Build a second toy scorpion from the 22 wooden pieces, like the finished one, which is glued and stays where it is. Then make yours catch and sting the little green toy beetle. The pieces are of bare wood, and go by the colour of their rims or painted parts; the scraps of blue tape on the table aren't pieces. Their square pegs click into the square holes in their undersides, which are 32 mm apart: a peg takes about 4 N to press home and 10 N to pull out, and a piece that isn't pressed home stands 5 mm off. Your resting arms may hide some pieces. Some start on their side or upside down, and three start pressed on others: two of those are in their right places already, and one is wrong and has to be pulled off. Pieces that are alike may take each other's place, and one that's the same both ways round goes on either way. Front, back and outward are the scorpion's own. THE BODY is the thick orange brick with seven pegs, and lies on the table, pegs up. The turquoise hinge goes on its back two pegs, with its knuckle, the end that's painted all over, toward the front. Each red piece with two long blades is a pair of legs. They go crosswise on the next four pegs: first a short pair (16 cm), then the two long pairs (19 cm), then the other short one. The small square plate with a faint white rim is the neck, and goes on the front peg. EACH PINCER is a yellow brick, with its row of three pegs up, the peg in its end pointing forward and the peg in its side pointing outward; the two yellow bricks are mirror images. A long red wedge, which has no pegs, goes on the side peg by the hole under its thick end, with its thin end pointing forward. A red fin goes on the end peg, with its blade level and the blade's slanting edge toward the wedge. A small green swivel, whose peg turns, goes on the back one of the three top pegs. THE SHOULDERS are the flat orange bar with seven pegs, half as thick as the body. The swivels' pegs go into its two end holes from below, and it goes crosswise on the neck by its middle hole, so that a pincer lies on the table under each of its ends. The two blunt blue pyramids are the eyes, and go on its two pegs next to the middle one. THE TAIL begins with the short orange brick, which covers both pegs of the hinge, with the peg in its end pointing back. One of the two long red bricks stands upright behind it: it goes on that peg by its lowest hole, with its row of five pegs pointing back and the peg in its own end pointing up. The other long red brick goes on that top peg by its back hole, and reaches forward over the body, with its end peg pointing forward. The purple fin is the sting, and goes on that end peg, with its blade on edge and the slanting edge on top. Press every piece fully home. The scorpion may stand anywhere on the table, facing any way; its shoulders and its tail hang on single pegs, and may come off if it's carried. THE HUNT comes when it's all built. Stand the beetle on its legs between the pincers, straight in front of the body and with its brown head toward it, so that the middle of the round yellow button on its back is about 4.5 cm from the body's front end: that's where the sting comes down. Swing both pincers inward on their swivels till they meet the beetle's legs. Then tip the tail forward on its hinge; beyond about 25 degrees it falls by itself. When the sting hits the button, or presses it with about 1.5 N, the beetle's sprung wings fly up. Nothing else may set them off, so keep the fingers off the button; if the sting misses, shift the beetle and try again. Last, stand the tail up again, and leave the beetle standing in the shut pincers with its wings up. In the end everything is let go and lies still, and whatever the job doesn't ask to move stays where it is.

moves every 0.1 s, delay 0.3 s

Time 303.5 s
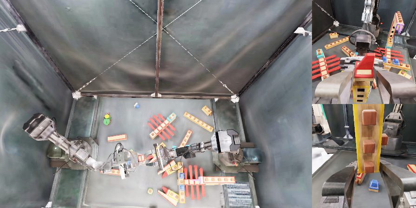C564 R483767288403498477477501597030 L488739289590539521475504597030

R503511498 L502508503503499501490
R503511498 L502508504504499501490
R503510498 L502507502504500501490
R503512498 L503508503504500502490
R503510498 L502508503503500502490
R503510497 L502508503503500502490
R503510497 L502507504504499501490
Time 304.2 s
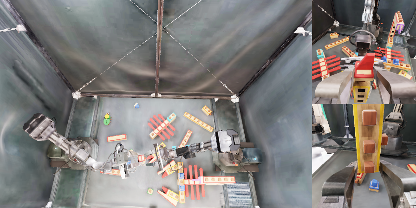C564 R483767288403498477477501597030 L488740289590539521475504597030

R503510497 L502508503504499501490
R503510497 L502507504504499501490
R503511497 L502508503504500502490
R502508498 L502508503504500502490
R501506499 L502508503503499502490
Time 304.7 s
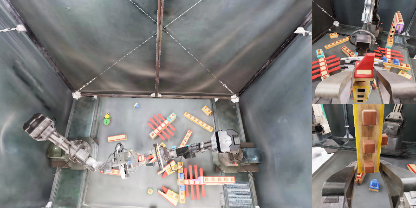C564 R483767288403499477477501597030 L488740289590539521475504597030

R501504499 L502508503504499502490
R501504500 L502508502504500502490
R501504499 L502507502504500501490
R501504499 L502507502503500501490
R501504499 L501507502505501502490
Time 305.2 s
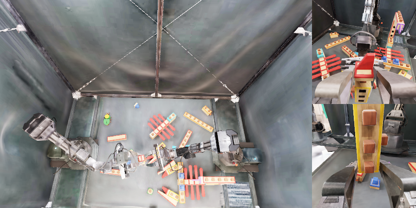C564 R483769287403499476476501597030 L488740289590539521475504597030

R501504499 L500507502507501504490
R501504499 L499507502507502504490
R501503500 L499506502506501503490
L500505502505501502490
L501504501504500502490
L502505501504500501490
